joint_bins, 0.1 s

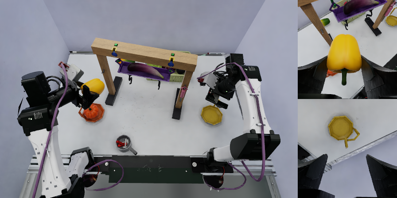R joints -2 82 89 -82 -7 -68, 268 -330 221, 27 10 -96, 89 -41 20, 92. L joints 15 51 81 -62 50 27, 211 240 361, 73 -59 -34, -63 -77 -1, 68. Camera -172 21 944, 51 -1 -86, 0 -100 1

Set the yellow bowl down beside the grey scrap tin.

125 139 137 127 132 126 255 128 128 128 128 128 128 75
